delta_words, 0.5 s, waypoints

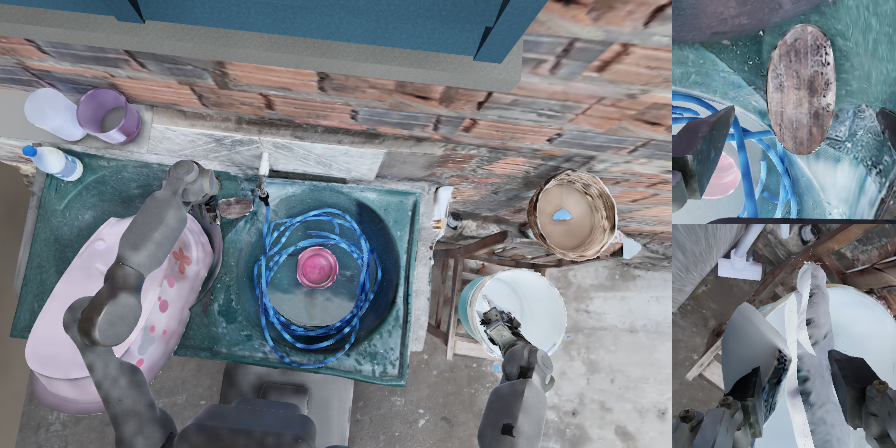R 465 1258 -89, 13 95 30, 71 -30 64, 41. L -346 1271 247, -1 100 0, -3 0 100, 88. Camera 1349, 0 99 15, 100 0 0

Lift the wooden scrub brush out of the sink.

R right 99 down 28 near 16 tipnear 9 cw 10 tipleft 1 close 41 L down 1 near 1 tipaway 0 open 1
